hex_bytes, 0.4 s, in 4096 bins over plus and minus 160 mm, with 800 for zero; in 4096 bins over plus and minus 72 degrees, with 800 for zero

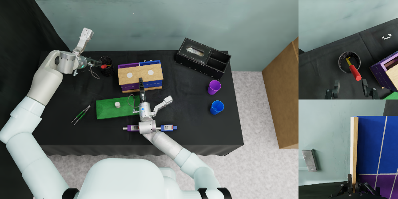R -51 1024 517, -14 0 99, 0 100 0, 6. L -284 953 592, 19 82 54, 94 0 -33, 50. Camera 1177, -1 93 37, 100 1 0

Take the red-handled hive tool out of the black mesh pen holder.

91D5BC7A880284F800FFF7008278F979D9A495F4A2
